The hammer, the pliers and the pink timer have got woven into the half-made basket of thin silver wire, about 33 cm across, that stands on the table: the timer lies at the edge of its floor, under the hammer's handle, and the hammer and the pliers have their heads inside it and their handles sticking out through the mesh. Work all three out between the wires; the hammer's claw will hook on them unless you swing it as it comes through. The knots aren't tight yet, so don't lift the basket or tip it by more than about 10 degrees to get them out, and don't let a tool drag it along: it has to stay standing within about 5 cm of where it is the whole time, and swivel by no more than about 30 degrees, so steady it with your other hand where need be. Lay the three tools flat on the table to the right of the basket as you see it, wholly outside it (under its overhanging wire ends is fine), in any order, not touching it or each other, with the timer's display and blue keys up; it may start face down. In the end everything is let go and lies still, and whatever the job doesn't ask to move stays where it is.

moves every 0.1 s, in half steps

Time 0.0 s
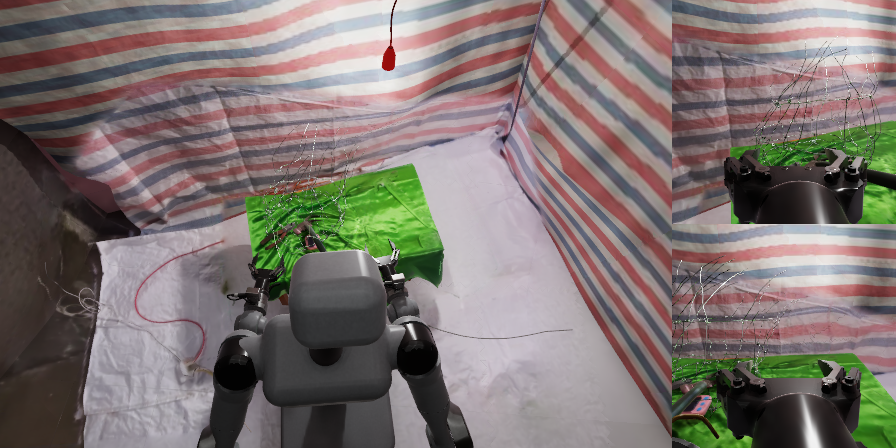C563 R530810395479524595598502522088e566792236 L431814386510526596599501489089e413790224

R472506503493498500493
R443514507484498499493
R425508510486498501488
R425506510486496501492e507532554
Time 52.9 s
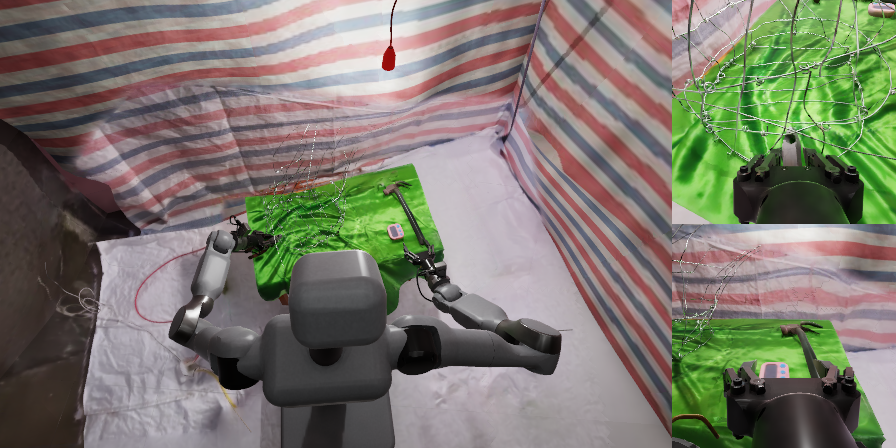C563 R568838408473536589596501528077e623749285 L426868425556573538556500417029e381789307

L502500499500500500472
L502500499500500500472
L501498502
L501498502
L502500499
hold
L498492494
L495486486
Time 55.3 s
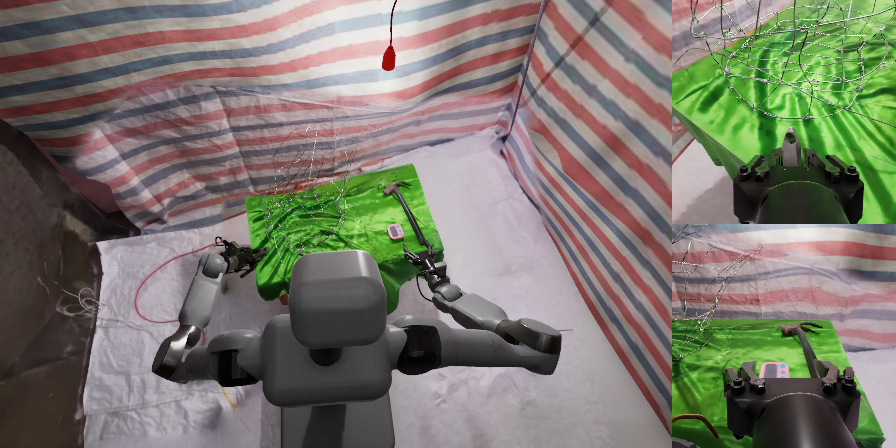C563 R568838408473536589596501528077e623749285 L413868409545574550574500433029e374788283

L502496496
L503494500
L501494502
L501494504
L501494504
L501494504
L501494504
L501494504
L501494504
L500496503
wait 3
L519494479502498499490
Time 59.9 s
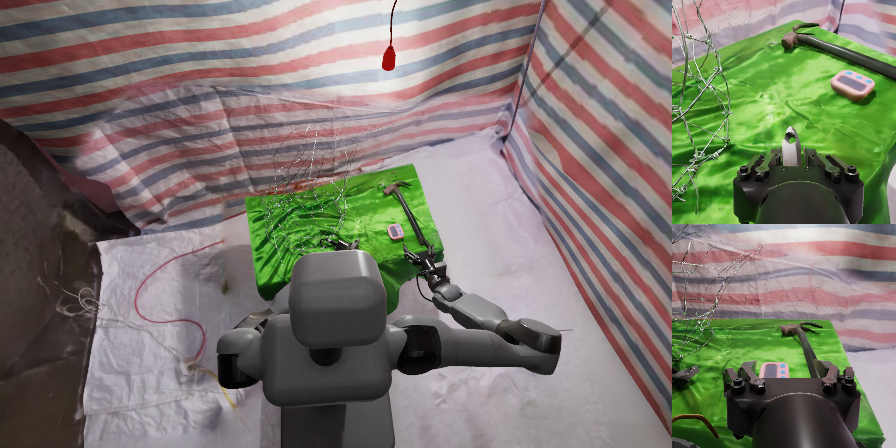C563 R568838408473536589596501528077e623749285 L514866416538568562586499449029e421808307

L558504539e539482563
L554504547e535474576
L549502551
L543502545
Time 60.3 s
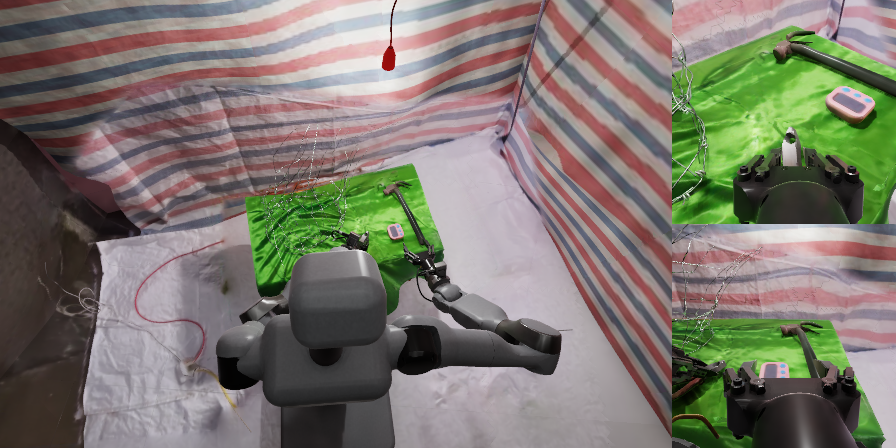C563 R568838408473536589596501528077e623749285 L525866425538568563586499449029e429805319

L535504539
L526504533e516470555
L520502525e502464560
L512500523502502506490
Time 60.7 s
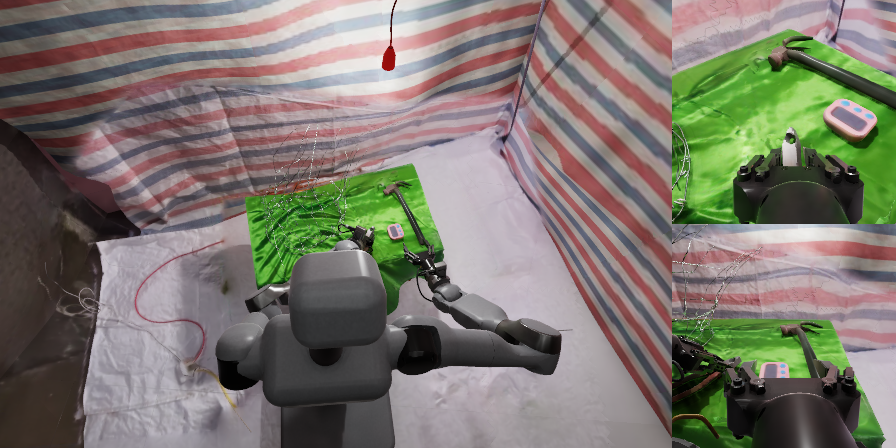C563 R568838408473536589596501528077e623749285 L530866431538569562586499449029e433799328

L507502517
L509504513
L510506510
L507506512503502500490
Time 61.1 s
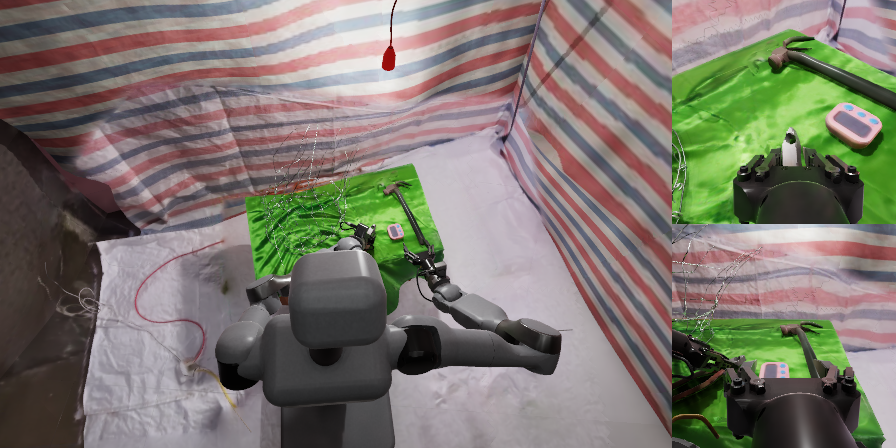C563 R568838408473536589596501528077e623749285 L532867434538568562586499449029e433794335

L507508512
L505510511e498448556
L503506510e498450551
L496504508505502506516
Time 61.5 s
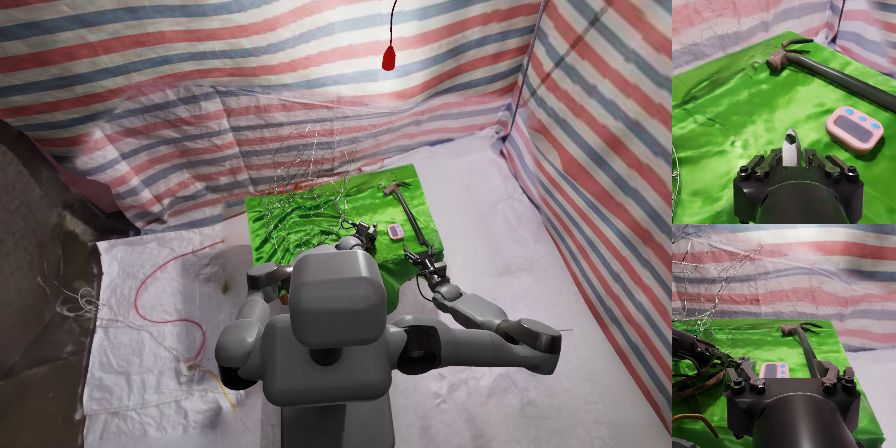C563 R568838408473536589596501528077e623749285 L533868436538568563586499449029e433787343

L495504504502500503516
L499504498501500502514
L499506498500500503505
L498506497
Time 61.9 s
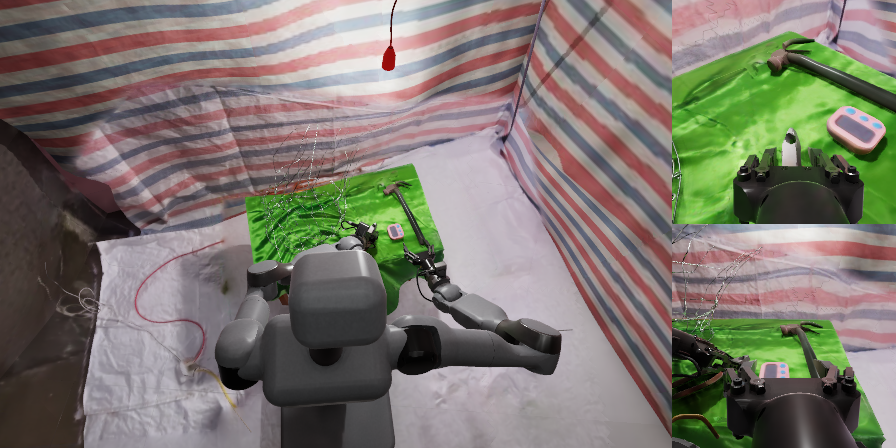C563 R568838408473536589596501528077e623749285 L533868436538568563586499449043e433785344

hold
L499504498
L500506497e502508493
L500504497e501508492
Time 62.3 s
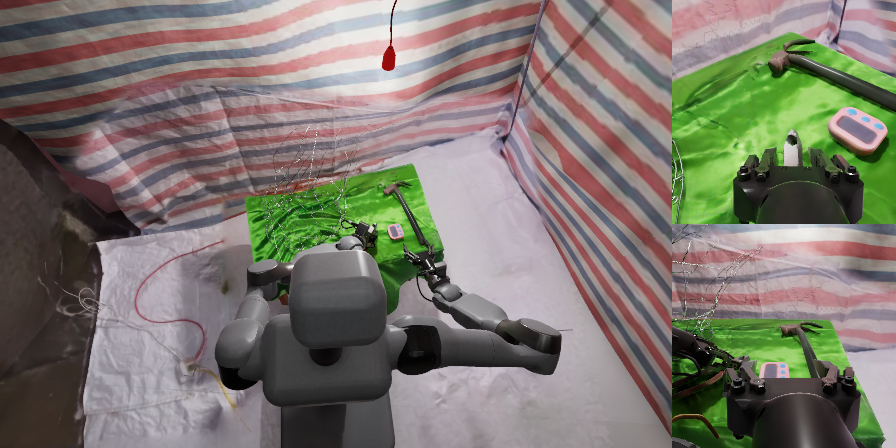C563 R568838408473536589596501528077e623749285 L533867436538568563586500449043e433785345

L500506497
L500506497
L500504497e501506494
L499504498e501510492
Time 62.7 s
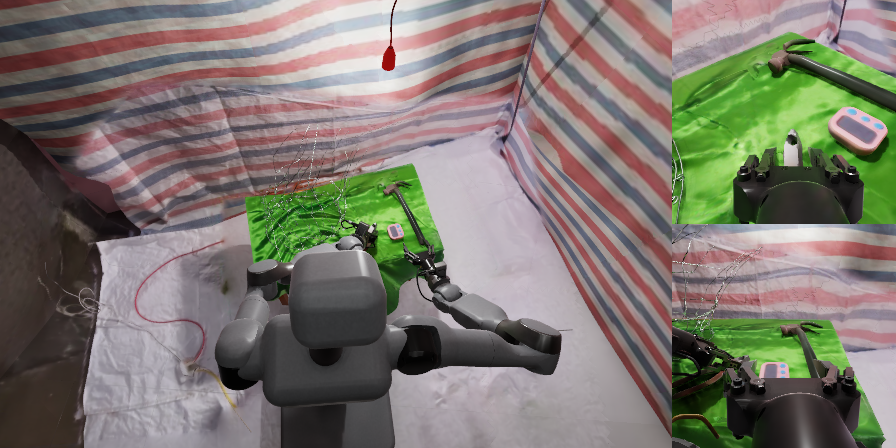C563 R568838408473536589596501528077e623749285 L533867436537568563586500449043e433785345

L500506497
L502506496
L500504497
L499504498e501510492
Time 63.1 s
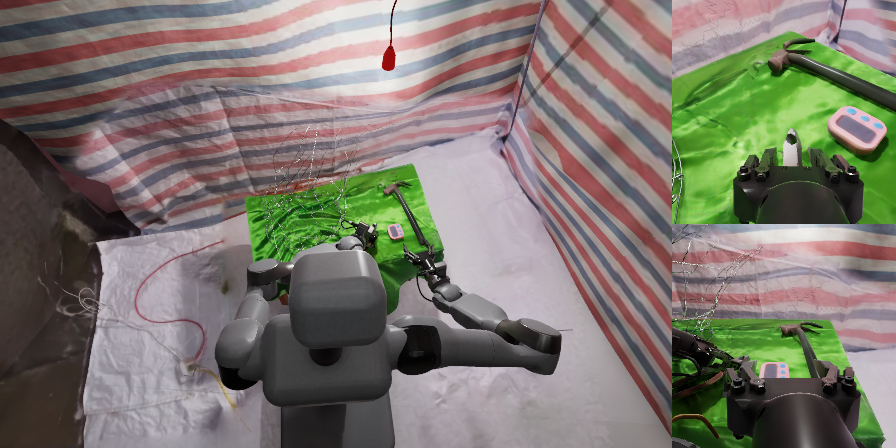C563 R568838408473536589596501528077e623749285 L533868436538568563586500449043e433784345

L499504498e503512490
L500504497e502512489
L502506496
L502506496
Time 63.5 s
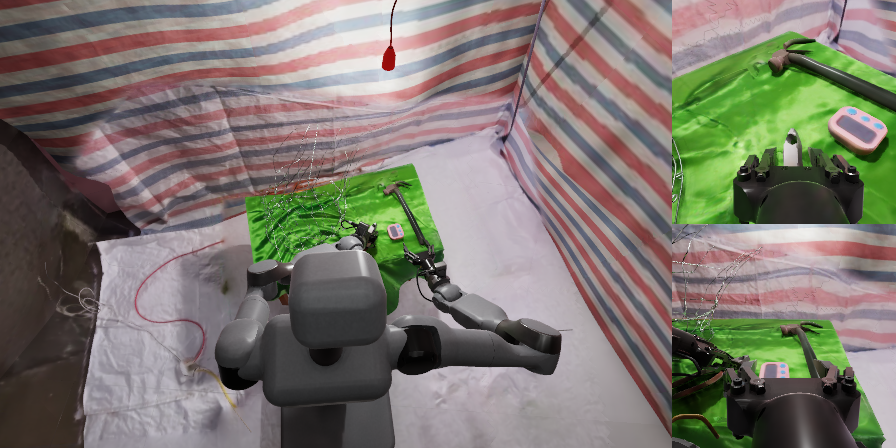C563 R568838408473536589596501528077e623749285 L533867436538568563586500449043e433785345

L500504497e501506494
L499506498e501510492
L502506496
L500506497
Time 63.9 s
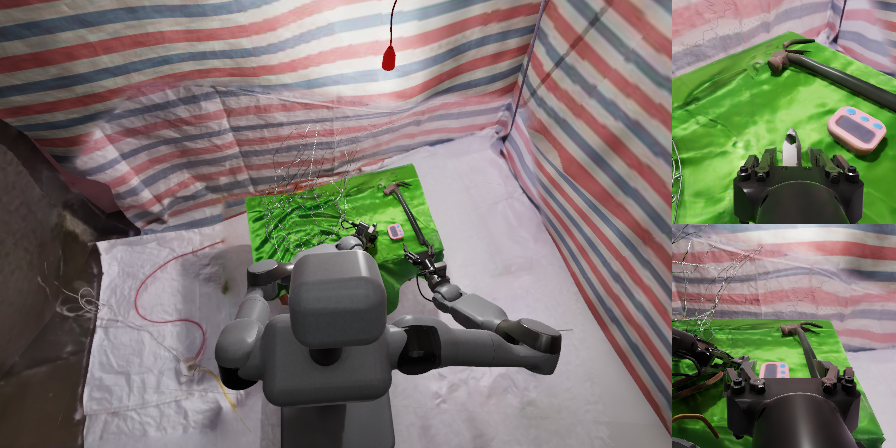C563 R568838408473536589596501528077e623749285 L533868436538568563586499449043e433785345

L499504498e502506493
L499504498e503510490
L500506497
L500506497
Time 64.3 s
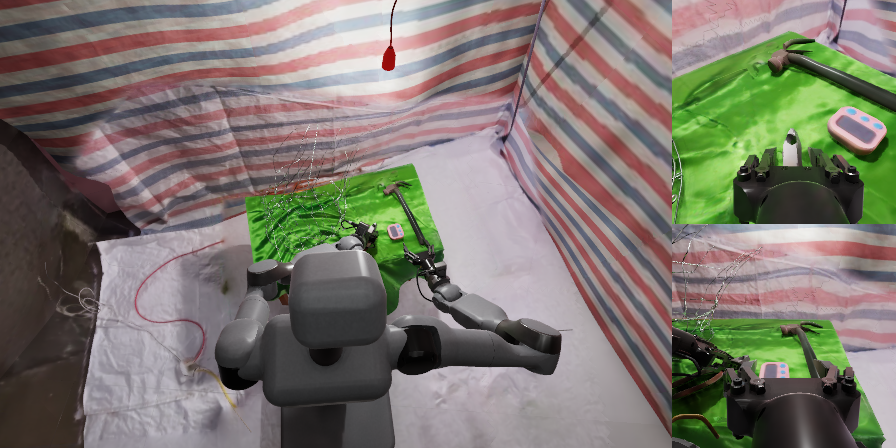C563 R568838408473536589596501528077e623749285 L533867436538568563586499449043e433785345

L499504498e502506493
L499506498e501510492
L502506496
L500506497
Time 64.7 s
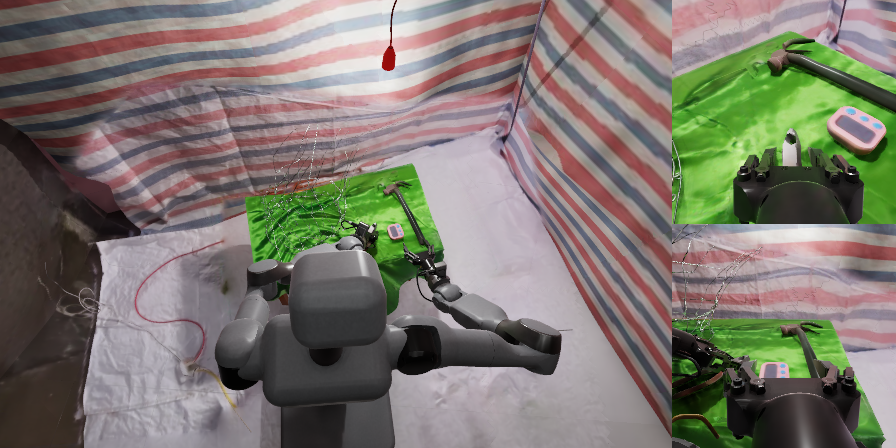C563 R568838408473536589596501528077e623749285 L533868436538568563586499449043e433785345

L499504498e502508493
L499506498e502512489
L499506496
L500504497
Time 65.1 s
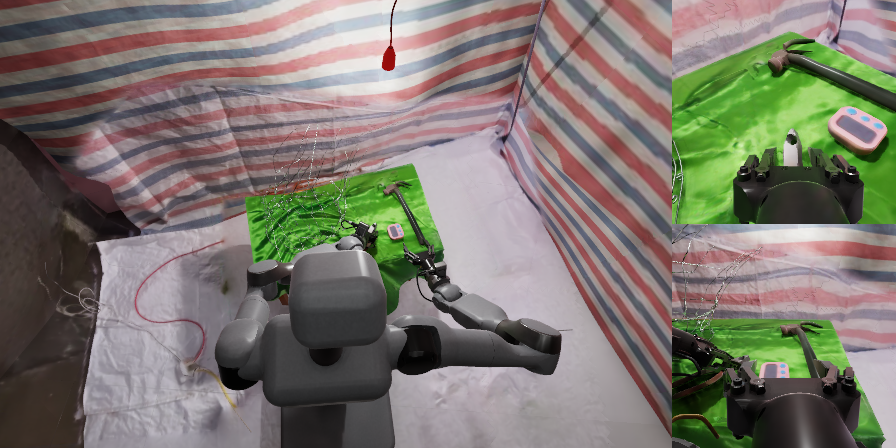C563 R568838408473536589596501528077e623749285 L533868436538568563586500449043e433785344

L500506497
L500504497e501506494
L499504498e501510492
L500506497
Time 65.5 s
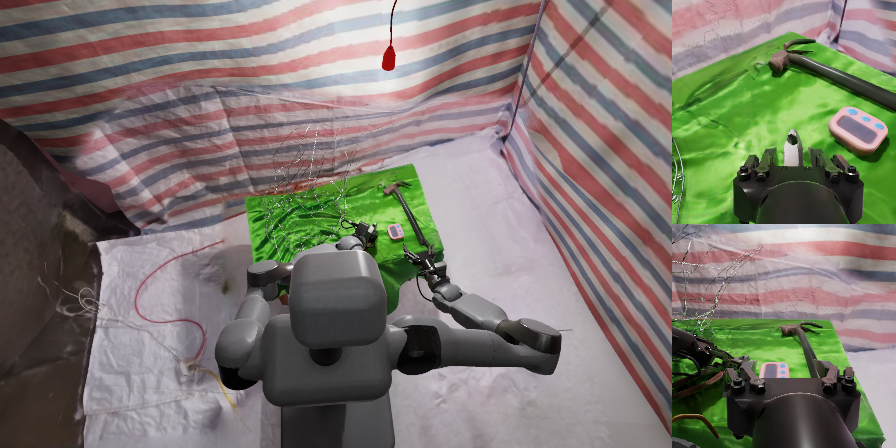C563 R568838408473536589596501528077e623749285 L533867436538568563586500449043e433785344

L502506496
L500504497e501506494
L499504498e501510492
L500506497
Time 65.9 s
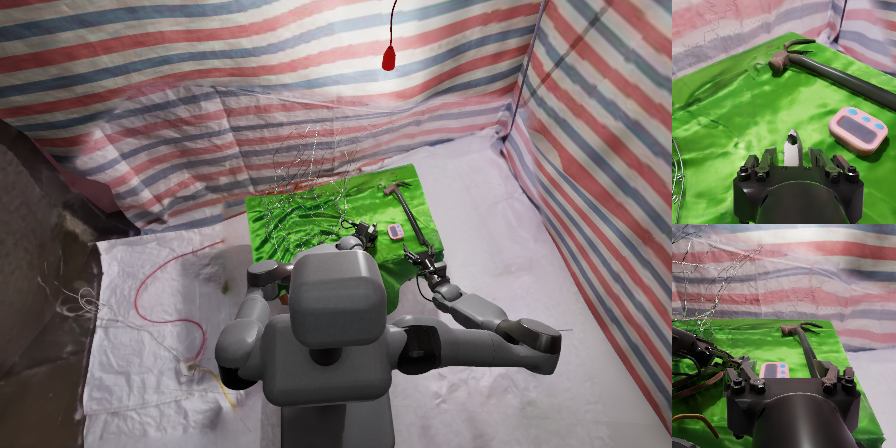C563 R568838408473536589596501528077e623749285 L533867436538568563586500449043e433785344

L502506496
L500504497e501506494
L499504498e501510492
L500506497
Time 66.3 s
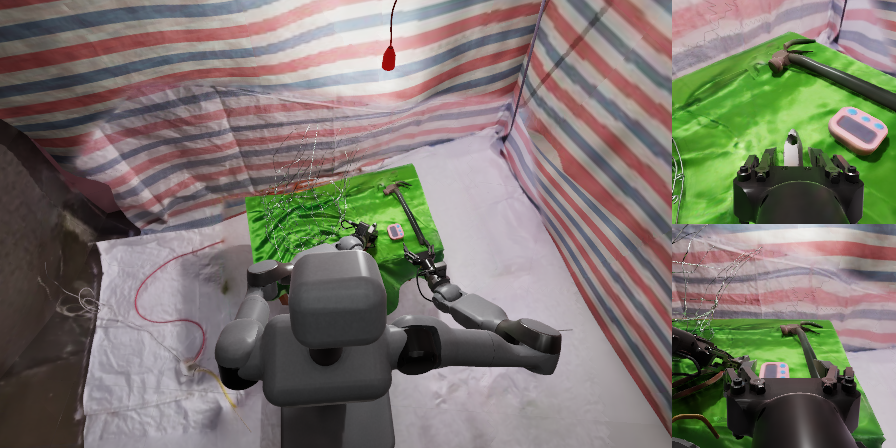C563 R568838408473536589596501528077e623749285 L533867436538568563586500449043e433785344

L500506497
L500504497e501506494
L499504498e501510492
L500506497
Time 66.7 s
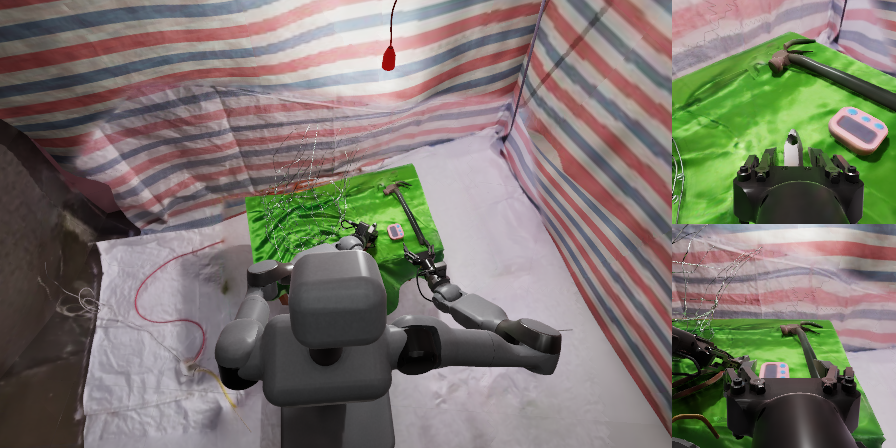C563 R568838408473536589596501528077e623749285 L533867436538568563586500449043e433785344

L502506496
L500504497e501506494
L499504498e501510492
L500506497
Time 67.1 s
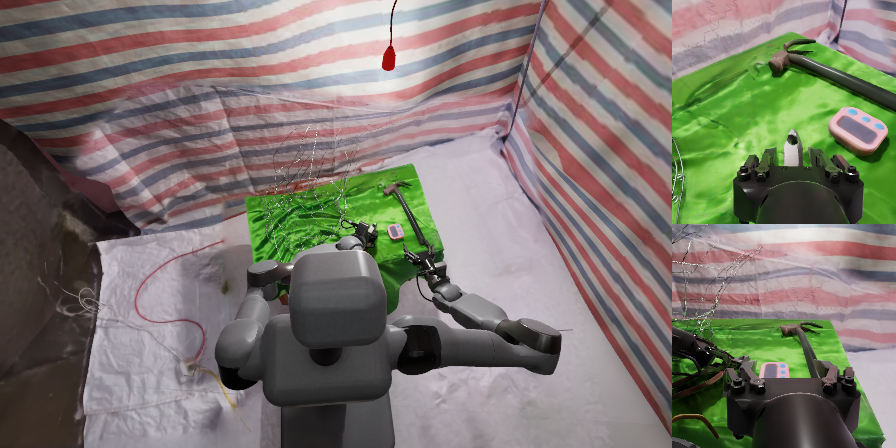C563 R568838408473536589596501528077e623749285 L533867436538568563586500449043e433785344

L502506496
L500504497e501506494
L499504498e501510492
L500506497
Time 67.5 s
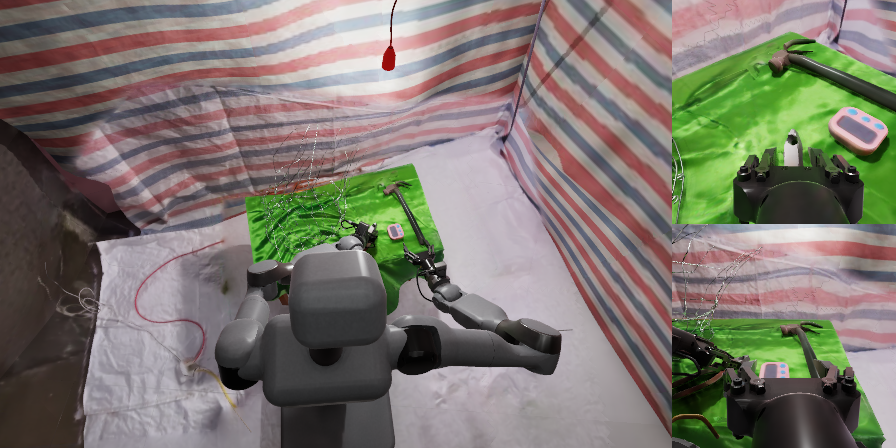C563 R568838408473536589596501528077e623749285 L533867436538568563586500449043e433785344

L502506496
L500504497e501506494
L499504498e501510492
L500506497
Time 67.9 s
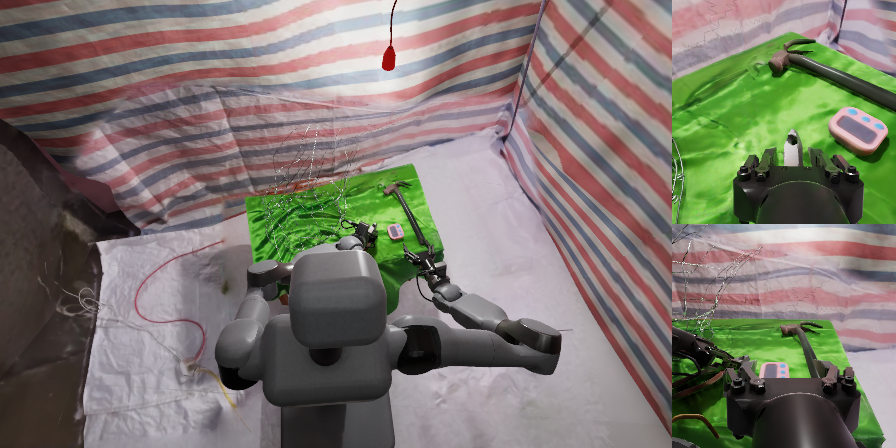C563 R568838408473536589596501528077e623749285 L533867436538568563586500449043e433785344

L502506496
L500504497e501506494
L499506498e501510492
L500506497
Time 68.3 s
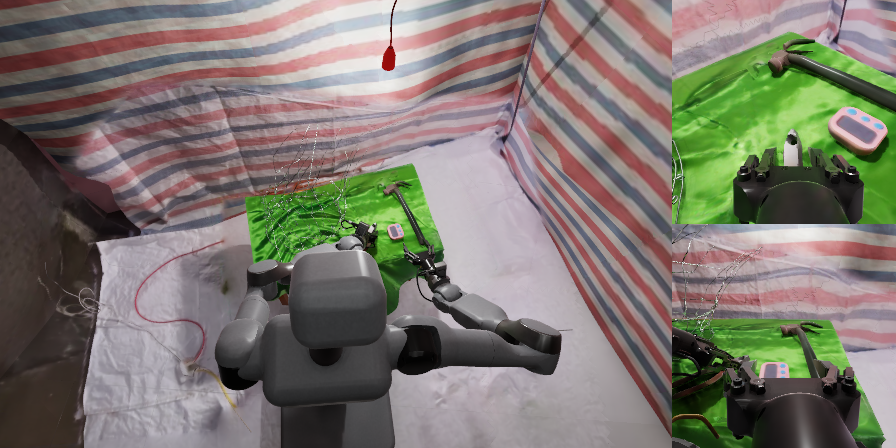C563 R568838408473536589596501528077e623749285 L533867436538568563586500449043e433785345

L500506497
L499504498e502508493
L499506498e503512490
L500506497
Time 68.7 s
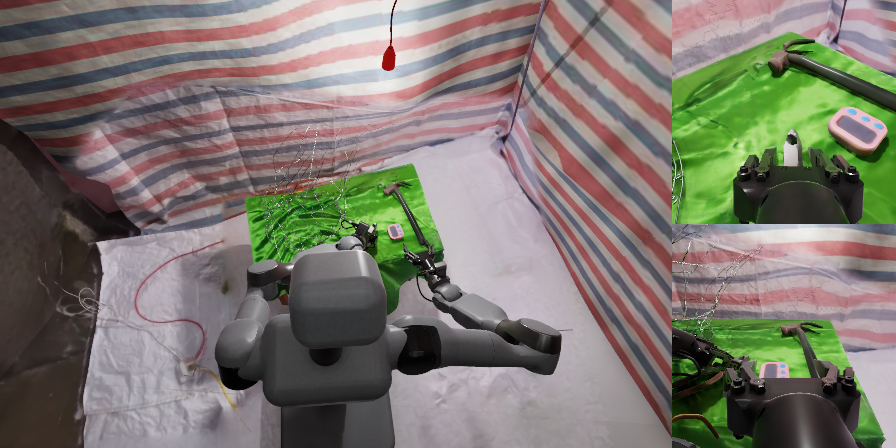C563 R568838408473536589596501528077e623749285 L533867436538568563586500449043e433785344

L500506497
L499504498e502508493
L499506498e503512490
L500506497
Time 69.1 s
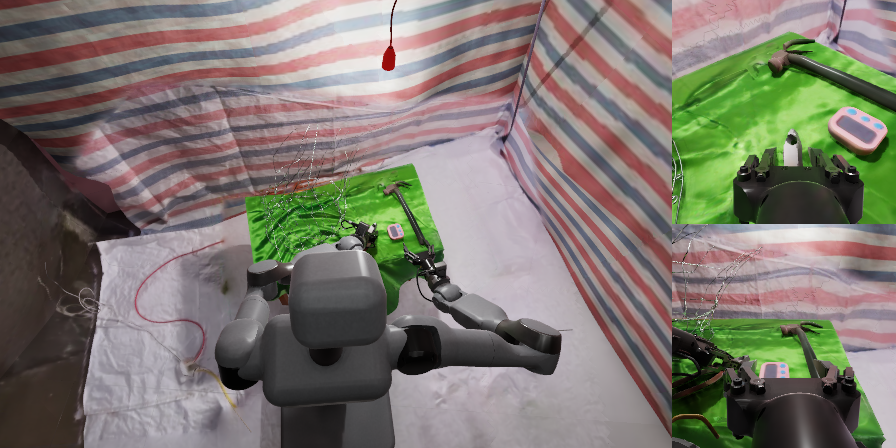C563 R568838408473536589596501528077e623749285 L533867436538568563586500449043e433785345

L500506497
L499504498e502508493
L499506498e502512489
L500506497
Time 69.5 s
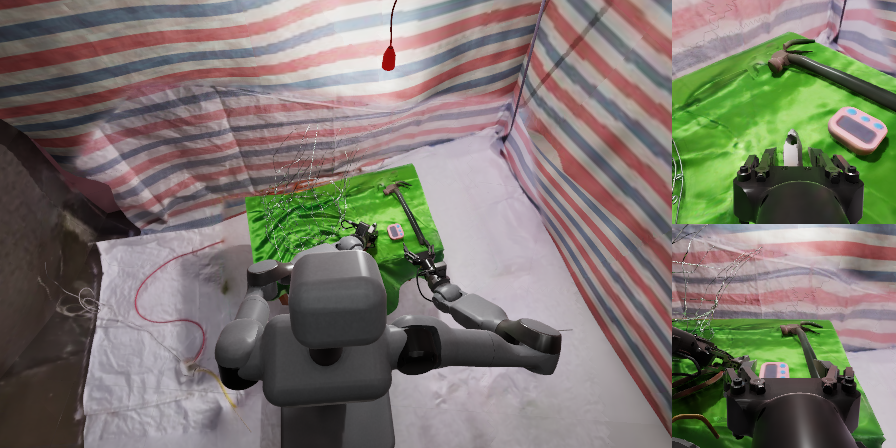C563 R568838408473536589596501528077e623749285 L533867436538568563586500449043e433785345

L500506497
L499504498e502508493
L499506498e502512489
L499506496
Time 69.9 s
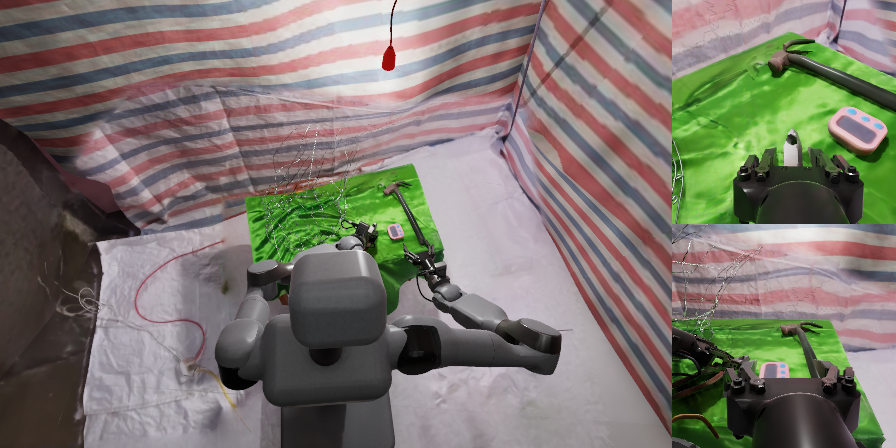C563 R568838408473536589596501528077e623749285 L533867436538568563586500449043e433785345

L500506497
L500506497
L499504498e502508493
L499504498e503512490
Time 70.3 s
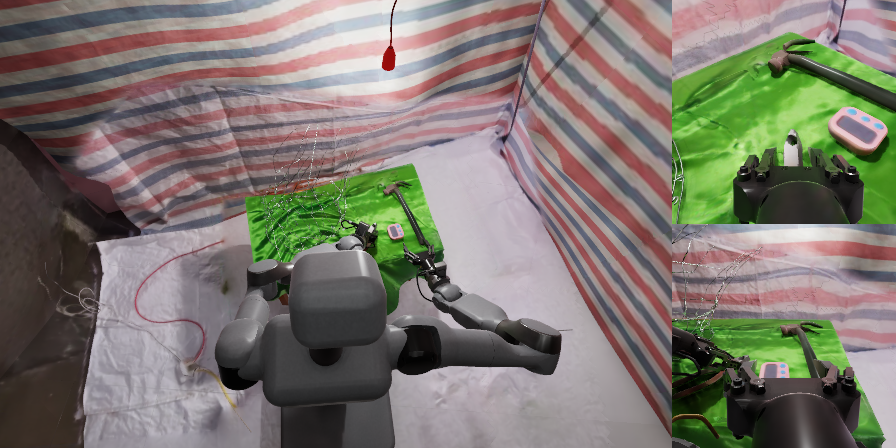C563 R568838408473536589596501528077e623749285 L533867436537568563586500449043e433785345

L500506497
L502506496
L500504497e501506494
L499506498e501510492
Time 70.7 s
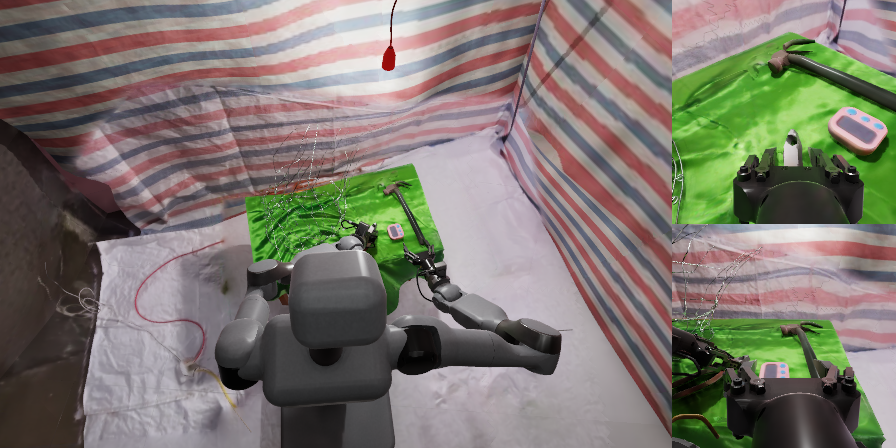C563 R568838408473536589596501528077e623749285 L533867436538568563586500449043e433785345

L500506497
L500506497
L493480490
L489458481
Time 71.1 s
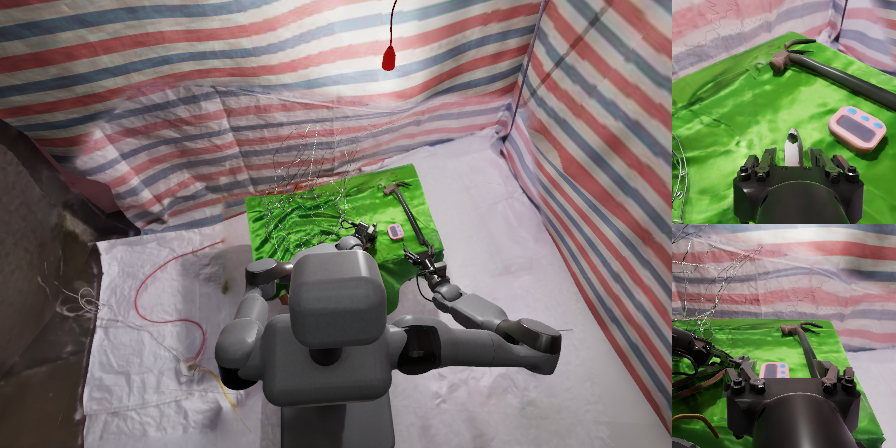C563 R568838408473536589596501528077e623749285 L531865435537568563586500449043e430784345

L483436463
L478426446
L472432434
L471436427
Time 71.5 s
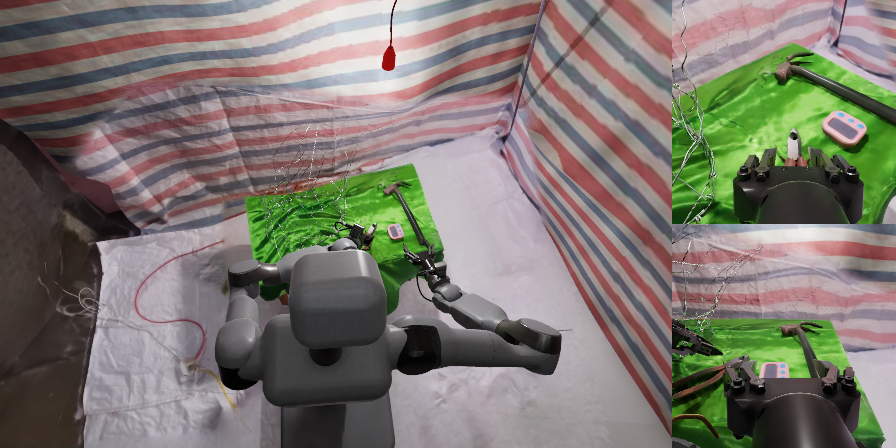C563 R568838408473536589596501528077e623749285 L525851425536568564586501450043e417783344

L473458428
L480474443
L483486453
L483490463e470484500
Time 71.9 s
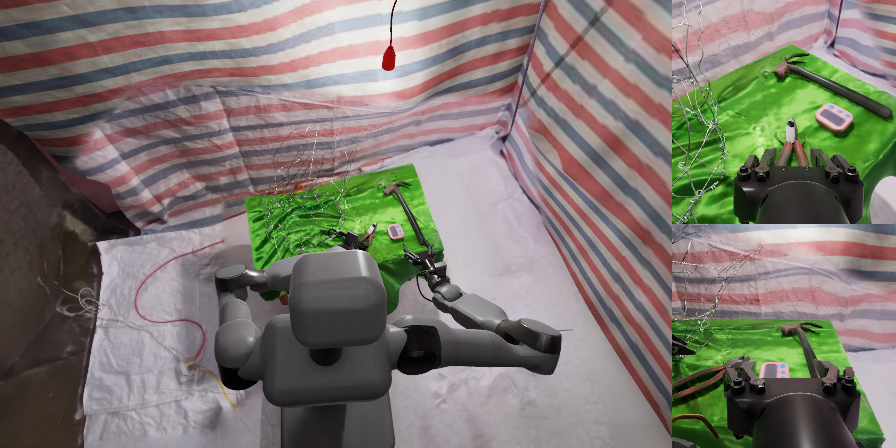C563 R568838408473536589596501528077e623749285 L520846415537568563586500449044e408783340

L491494474e481480509
L491496481
L491498481
L491500481
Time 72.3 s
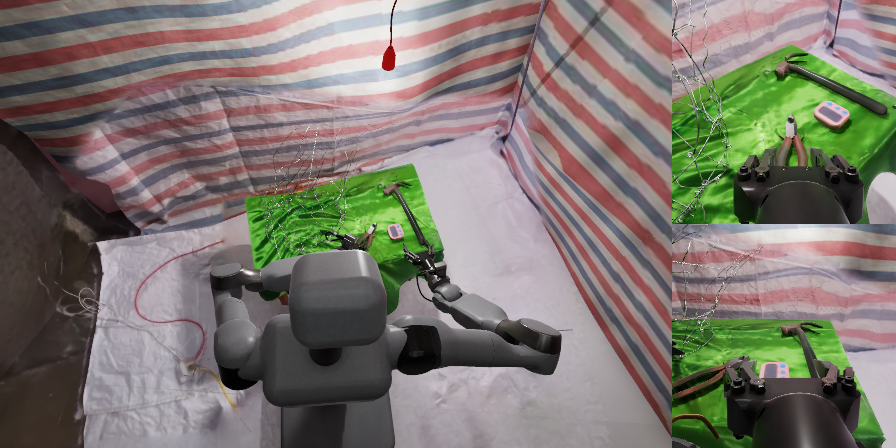C563 R568838408473536589596501528077e623749285 L518844412537568563586500449044e405780341

L493500480
L493500483e488488504
L493502483e488486507
L492498486
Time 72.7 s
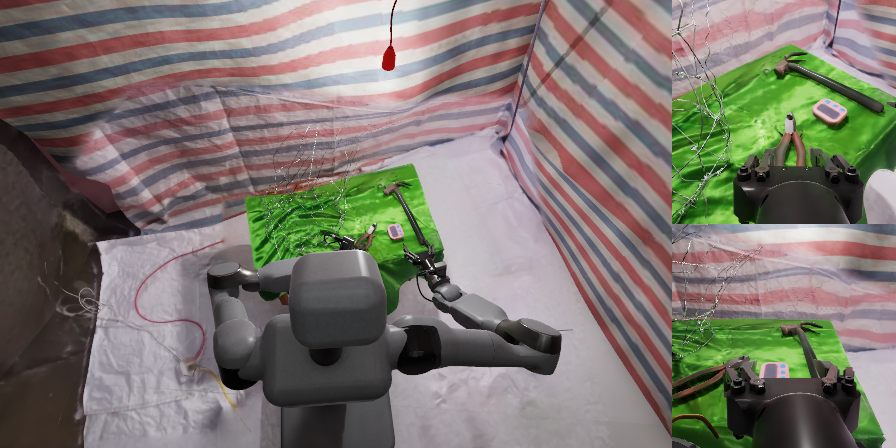C563 R568838408473536589596501528077e623749285 L517843409537568563586500449044e403779341

L495502486
L499504491
L499506496
L498506497
L498506497
L498506497
L499504496
L499504496
L500504497
L500504497
L499504498
L499504498
L500504497
L500504497
L499504498
L499504498
L500504497
L500506497
L499504498
L500504497
L500504497
L499504498
L499504498
L499504498
L499504498
L499504498
L500504497
hold
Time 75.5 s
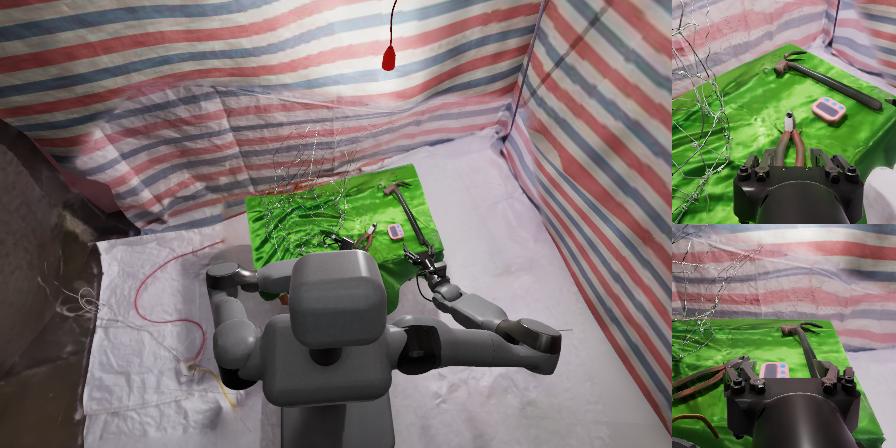C563 R568838408473536589596501528077e623749285 L517843408537568563586500449044e402779341

hold
hold
hold
hold
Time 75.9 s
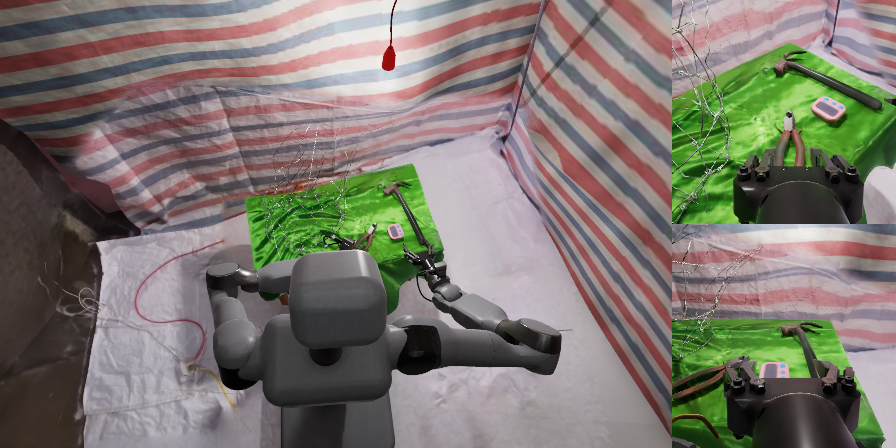C563 R568838408473536589596501528077e623749285 L517843408537568563586500449044e402779341

hold
hold
hold
hold
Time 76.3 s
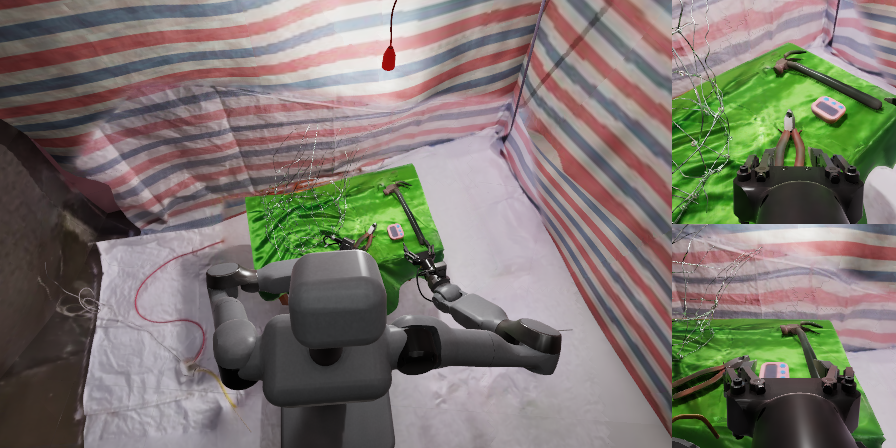C563 R568838408473536589596501528077e623749285 L517843408537568563586500449044e402779341

done
